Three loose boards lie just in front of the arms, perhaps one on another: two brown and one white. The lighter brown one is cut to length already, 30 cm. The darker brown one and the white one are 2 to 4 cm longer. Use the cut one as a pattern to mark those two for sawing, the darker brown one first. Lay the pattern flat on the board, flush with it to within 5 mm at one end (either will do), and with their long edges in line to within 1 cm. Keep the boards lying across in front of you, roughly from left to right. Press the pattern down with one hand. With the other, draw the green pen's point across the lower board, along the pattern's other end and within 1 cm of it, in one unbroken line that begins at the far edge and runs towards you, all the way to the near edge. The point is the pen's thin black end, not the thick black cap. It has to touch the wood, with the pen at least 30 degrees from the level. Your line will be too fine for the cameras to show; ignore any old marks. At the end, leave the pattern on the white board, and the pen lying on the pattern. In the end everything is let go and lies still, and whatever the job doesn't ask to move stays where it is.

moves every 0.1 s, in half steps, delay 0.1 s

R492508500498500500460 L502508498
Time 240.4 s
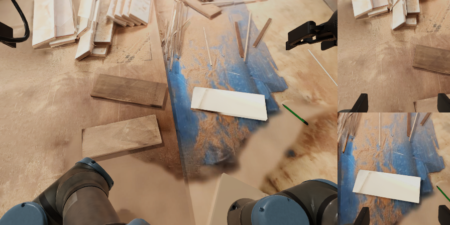C559 R592586353500588548600498502087 L405586346497588548600501505088

R484516499498498500460 L504514498498498500500
R462538500494498500460 L508534494494492498500
R446554500492496500460 L512546495492488496500
R422578498488494499460 L521574489488484493500
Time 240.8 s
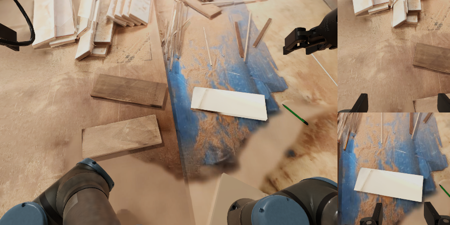C559 R587590353500589546600498503052 L406589345496589546600500508088

R410594498486492499460 L525586487488484493500
R398604499484492499463 L529604483484480491500
R396604499482494499478 L529610483484478491500
R396604499482494497493 L533614483484476489500
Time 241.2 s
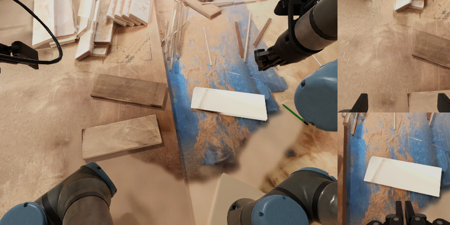C559 R571607353498592538600499508004 L410605342495592538598497519088

R396604499484494497500 L533614483484476489500
R396606499484492497500 L533614483485476487500
R396606497484492499500 L531614483485476487500
R396606497482492499500 L531614483487478487500
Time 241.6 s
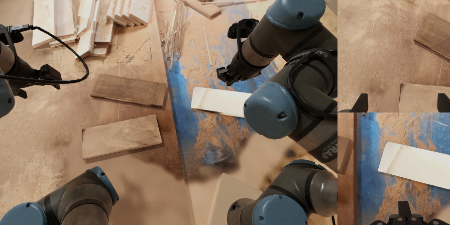C559 R553625353498596528599498512001 L416626339497596528594493535088

R394604497484492497500 L531614483487478485500
R394604497482492497500 L533616483487478485500
R396604497484492497500 L533614483487476485500
R398606497482494497500 L533614483489476485500
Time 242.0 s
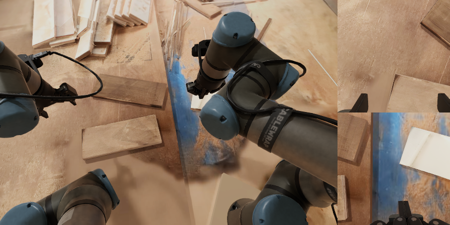C559 R533644353498598518599498517001 L421647336502598520587488548088

R396606497484494495500 L533614483489476483500
R396604497484494495500 L531608485491478484500
R396600499484492497500 L531602485491478486500
R412586500486494497500 L525582487495482488500
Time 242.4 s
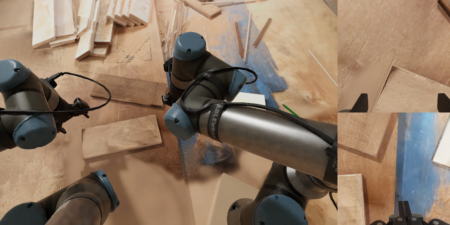C559 R515663352500600508598498521001 L427667333509599514577484562088

R424574501488494497500 L521570489494486490500
R448550500492496498500 L512544495496492492500
R464534498494496500500 L508532496496494496500
R484514499 L504512498
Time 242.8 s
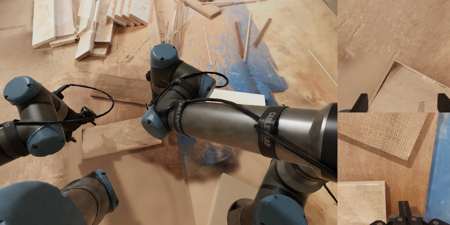C559 R503676352502600501597498525001 L430678332514598512571482568088

R492506500 L502506500
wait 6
R500502498 L500502500
R502504496500502500500 L500504500
R502516494 L500518498
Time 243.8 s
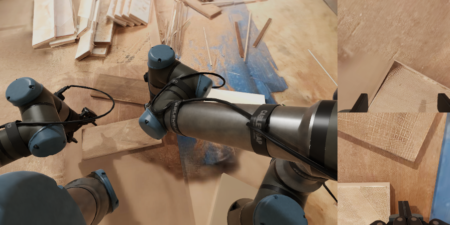C559 R501677352501600500597499525001 L430679332514598512570482569088

R504528494 L500528498500502500500
R502540496 L502540498
R504544498 L502542498
R502538498 L504538498
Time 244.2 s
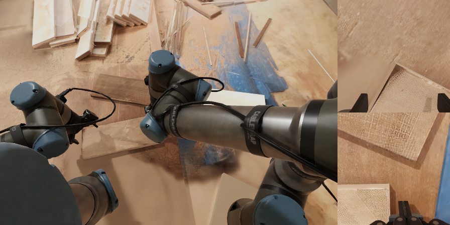C559 R501682351501600500597499525001 L430684332514598512571482568088

R500528498 L504528498
R496514498 L508514500
R494508496 L510508498
R494502496 L508502500
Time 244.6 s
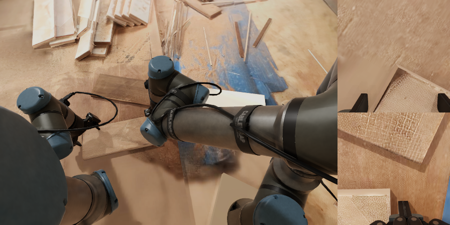C559 R501686351501600500597499525001 L431689332514598512571482568088

R494500498 L506502500
L504500500
R496500500 L504500500
L504500500
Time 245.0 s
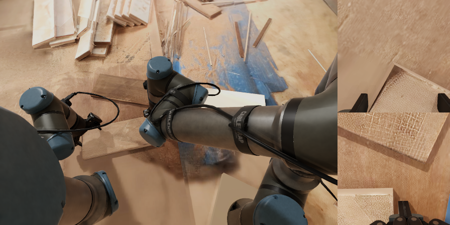C559 R500686351501600500597499524001 L432689332514598512571482568088

R496500498 L504500500
R496500498 L504500500
R496500498 L504500500
R496500498 L504500500
R496500498 L504500500
R496500498 L504500500
R496500498 L504500500
R496500498 L504500500
R496500498 L504500500
R496488502500502500500 L506486508
R496474506 L505474514500502498500
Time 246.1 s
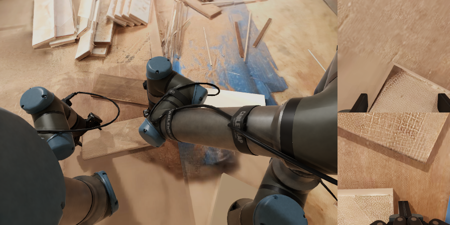C559 R500686351502600500597498524000 L432689332514598512571482568088

R497448522500508502500 L506450540500508498500
R496430536500510504500 L507438560500512498500
R501442558500516502500 L508446598502518498500
R501464568500520502500 L507470616500520498500
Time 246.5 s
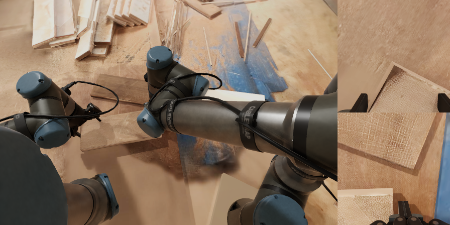C559 R501678355502600500598498519000 L432680340514598511574482565088

R502488580502524502500 L508492636500524498500
R502496582502524502500 L510498641500524498500
R502500584500524502500 L512504641500524498500
R500500584500524502500 L512506639500524498500
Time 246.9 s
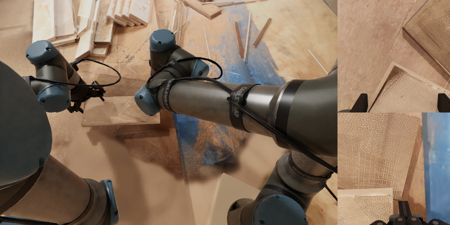C559 R502676370502600501600498505000 L432678364515598509582482554088

R500500582500524502500 L514506639500524498500
R498500580500524502500 L514504637500524498500
R497500572500520502500 L515504621500522498500
R495500562500518502500 L513502603500518498500
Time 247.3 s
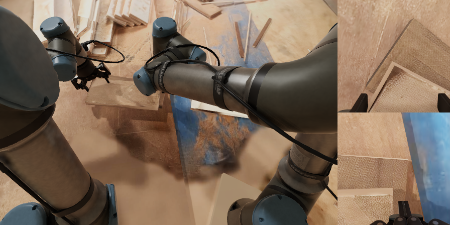C559 R503676384502600500600498490000 L433678389516598507589482541088

R494500540500512502500 L511504567500512498500
R495498528500508502500 L510502544500508498500
R496498510 L509504516
R496498506 L510502506
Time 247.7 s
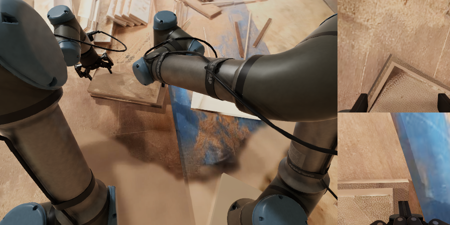C559 R503677392502600500599498483000 L434679402517598506592482535088

R496498500 L508502496
R494498500 L508500496
R494498500 L508500498
R494498500 L508500498
R494498500 L508500498
R494498500 L508500498
R494498498 L506500498
R494498498 L506500498
R492504498 L506506496
R492510496 L506514496498502498500
R492518498 L506522496
R492522498 L506526498
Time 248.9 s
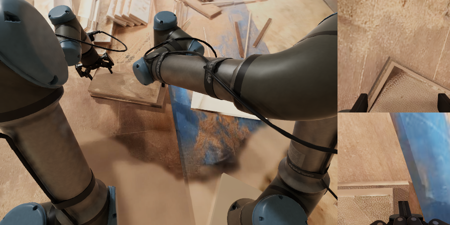C559 R503678392502600500598498483000 L434680402517598506592482534088

R494518500 L504520498
R496512498 L504514498
R500504498 L500506498
R504502496 L498504500
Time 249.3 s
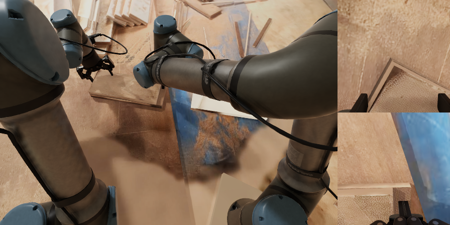C559 R503681392502600500598498483000 L434683402517598506592482534088

R504500496 L496506500
R504498498 L496508500
R504496500 L496510500
R504496500 L498508498
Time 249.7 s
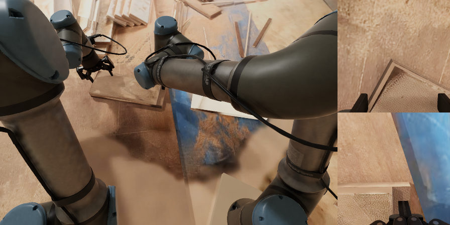C559 R504681391501600500599499483001 L434684402518598506592481534088

L498506498
L498504498
L498504498
L498504498
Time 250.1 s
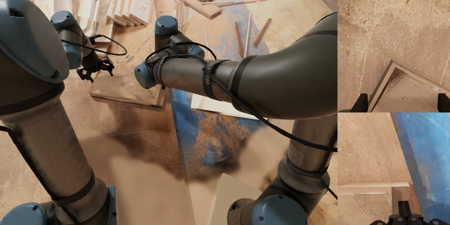C559 R504681391501600500599499483001 L433684402518598506592481533088

L498504498
L498504498
L498504498
L498504498
R500488500 L498504498
R500476500 L498504498
R504450500502500500526 L498504498
R510432500502500500526 L498504498
R536442496502496500526 L498504498
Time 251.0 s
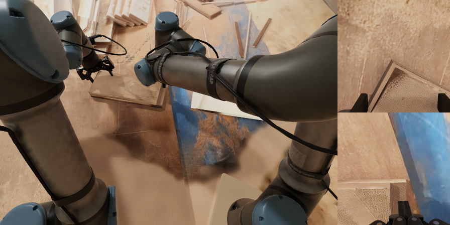C559 R505675391501600500599499483007 L433684403518598506592481533088

R560464491500490500513 L498504498
R599496482500484500500 L498504498
R621506481500482500500 L498504498
R641514476500480500500 L498504498
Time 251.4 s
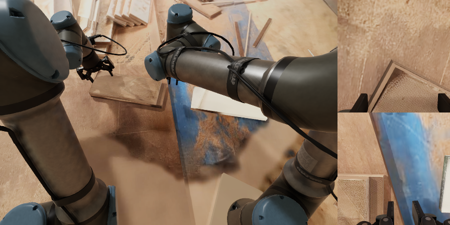C559 R517670389501600500599499489027 L433684403518598506592481533088

R643514476500478500500 L498504498
R647514475500476500500 L498504498
R647514477500476498500 L498504498
R647514477500478498500 L498504498
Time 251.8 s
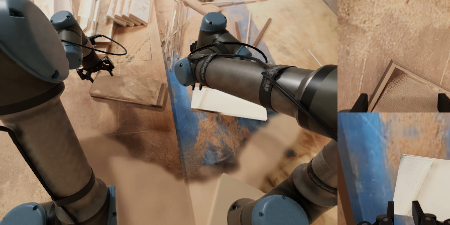C559 R543672384501600500600499503027 L433684403518598506592481533088

R647514477500478498500 L498504498
R647514477500478500500 L498504498
R647514477500476500500 L498504498
R647516475500476500500 L498504498
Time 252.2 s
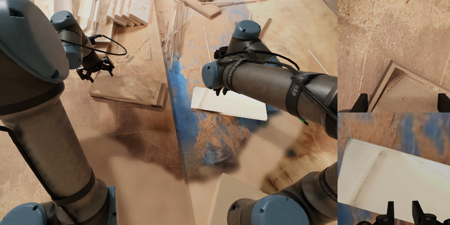C559 R570675380502600500598498518027 L433684403518598506592481533088

R647516475500476500500 L498504498
R649514475500478500500 L498504498
R649514477500478500500 L498504498
R649516475500478498500 L498504498
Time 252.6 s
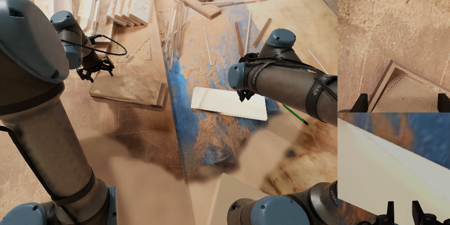C559 R597677375502600500595498532027 L433684403518598506592481533088

R647518475498478498500 L498504498
R647518475498478498500 L498504498
R647516477498478500500 L498504498
R647516477500476500500 L498504498
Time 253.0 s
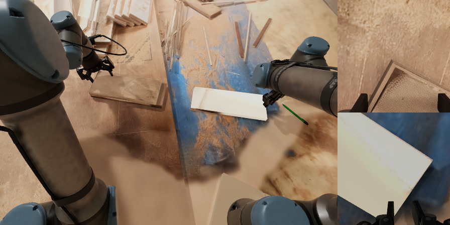C559 R623680370502600500589498545027 L433684403518598506592481533088

R647516477500476500500 L498504498
R629514480500480498500 L498504498
R611512483500484498500 L498504498
R573508489500490500500 L498504498
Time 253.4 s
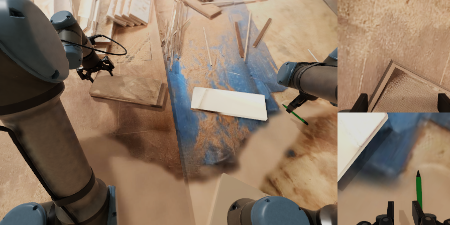C559 R648683366503600500582498556027 L433684403518598506592481533088

R550506492500492500500 L498504498
R520504499 L498504498
R510504500 L498504498
L498504498
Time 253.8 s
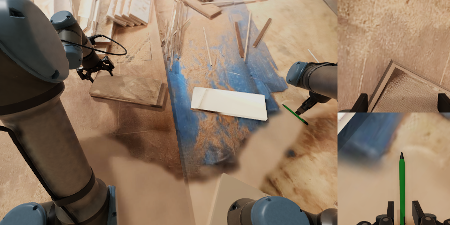C559 R656683365503600500580498560027 L433684403518598506592481533088

L498504498
L498504498
L498504498
L498504498
L498504498
L498504498
R500502498 L498504498
R502510498 L498504498
R502520496 L498504498
R502532496 L498504498
R500536496 L498504498
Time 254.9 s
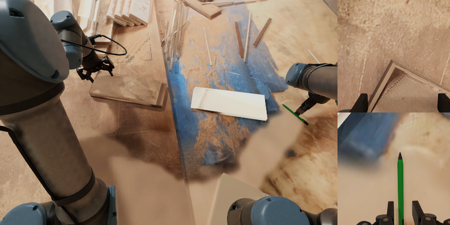C559 R657686365503600501580497560027 L433684403518598506592481533088

R500530498 L498504498
R500522496 L498504498
R500512498 L498504498
R500508496 L498504498
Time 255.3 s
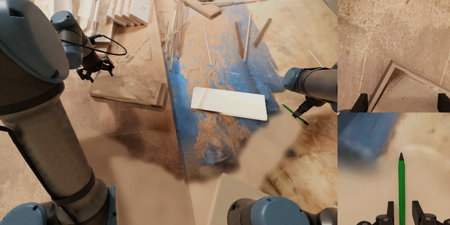C559 R657690365503600501580497560027 L433684403518598506592481533088

R500504498 L498504498
L498504498
L498504498
L498504498
L498504498
L498504498
L498504498
L498504498
R500500500500502500474 L498504498
R500500500500502500474 L498504498
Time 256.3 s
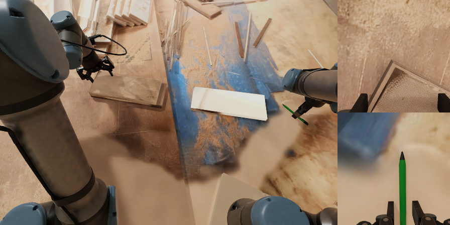C559 R657691365503600500580497560026 L433684403518598506592481533088

R500500500500502500475 L498504498
R500500500500502500490 L498504498
R496492500500502500493 L498504498
R492484500500502500493 L498504498
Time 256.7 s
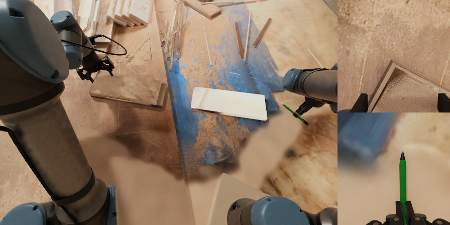C559 R657691364503600500581497559007 L433684403518598506592481533088

R470452505496504498493 L498504498
R450428510492508496493 L498504498
R409422520488514491493 L498504498
R387438525484518489493 L498504498
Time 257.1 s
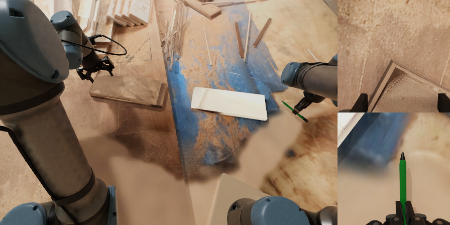C559 R651683365504600496583498556007 L433684403518598506592481533088

R361460528481522487493 L498504498
R355470529479522487493 L498504498
R349476529479524487493 L498504498
R349474529476524489493 L498504498
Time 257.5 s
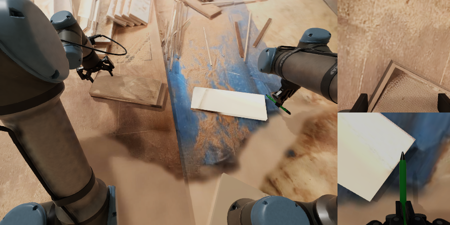C559 R626676369511598483589498545007 L433684403518598506592481533088

R349478527476524489493 L498504498
R347480527476522491493 L498504498
R347480529476522493493 L498504498
R347478529474524493493 L498504498
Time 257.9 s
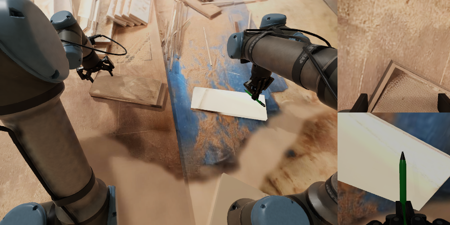C559 R599672374514593467595498532007 L433684403518598506592481533088

R347478529474524495493 L498504498
R347480527474524493493 L498504498
R347480527474524497493 L498504498
R347480527474524495493 L498504498
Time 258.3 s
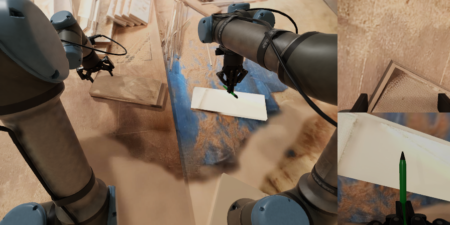C559 R572668379511586450598498518007 L433684403518598506592481533088

R347478527474522499493 L498504498
R347478527474522497493 L498504498
R347478527474524499493 L498504498
R345480527474524499493 L498504498
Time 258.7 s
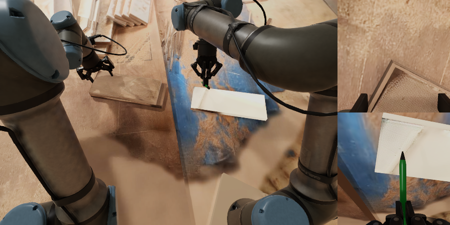C559 R545665384504576436600498504007 L433684403518598506592481533088

R347482527474524503493 L498504498
R347482527474522503493 L498504498
R367500524478520503493 L498504498
R381516521480518501493 L498504498
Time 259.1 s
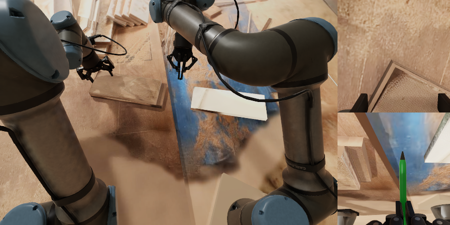C559 R517661389493565424599499490007 L433684403518598506592481533088

R421526512486512501493 L498504498
R446520510490508502493 L498504498
R478512503 L498504498
R488506503 L498504498
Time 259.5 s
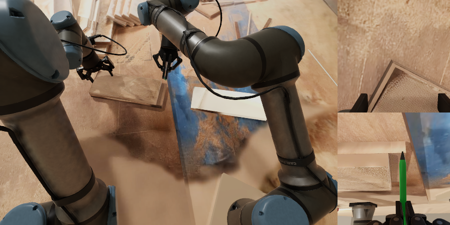C559 R504665391487558420598499483007 L433684403518598506592481533088

L498504498
L498504498
L498504498
L498504498
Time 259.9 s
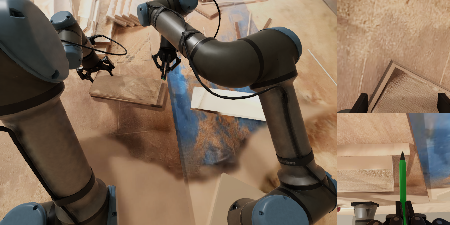C559 R503665391486558419598499482007 L433684403518598506592481533088

L498504498
L498504498
L498504498
L498504498
R496500498 L498504498
R494500496 L498504498
R492506490 L498504498
R493510484 L498504498
R495510482 L498504498
R497506484 L498504498
